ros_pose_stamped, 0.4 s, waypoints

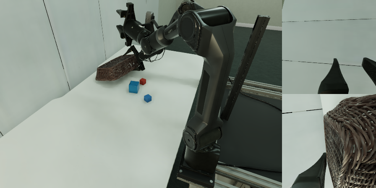R 491 -254 84, 85 7 -52, -53 14 -84, 99. L 402 -5 406, 82 -54 16, 13 -9 -99, 56. Camera 37 673 588, 30 -75 -59, -93 -37 0
right_pose: {position: {x: 0.4914, y: -0.2541, z: 0.0839}, orientation: {x: -0.585, y: 0.648, z: -0.297, w: 0.387}}
right_gripper: {position: 0.0992}
left_pose: {position: {x: 0.4023, y: -0.0054, z: 0.4062}, orientation: {x: -0.307, y: 0.572, z: -0.670, w: 0.360}}
left_gripper: {position: 0.0558}

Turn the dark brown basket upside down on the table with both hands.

right_pose: {position: {x: 0.4672, y: -0.2459, z: 0.0627}, orientation: {x: -0.595, y: 0.647, z: -0.288, w: 0.379}}
right_gripper: {position: 0.0998}
left_pose: {position: {x: 0.3802, y: 0.0214, z: 0.4381}, orientation: {x: -0.306, y: 0.567, z: -0.673, w: 0.363}}
left_gripper: {position: 0.0562}
